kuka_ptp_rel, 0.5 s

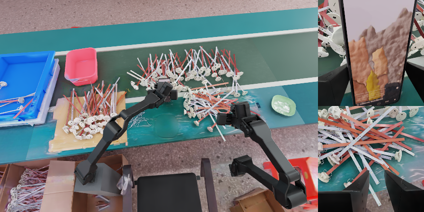R joints 14 52 46 -49 13 18, 245 -379 156, 60 -8 -79, -14 -99 -1, 22. L joints -47 148 128 -25 -24 -32, 496 -34 61, 74 -20 -64, -15 -98 14, 73. Camera -140 21 976, 50 -1 -87, -4 -100 -1

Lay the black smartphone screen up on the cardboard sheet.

R: GRIP(22.1)
L: PTP_REL {A1 0.08, A2 -21.37, A3 -20.03, A4 -10.77, A5 2.32, A6 -8.66}
L: GRIP(32.4)
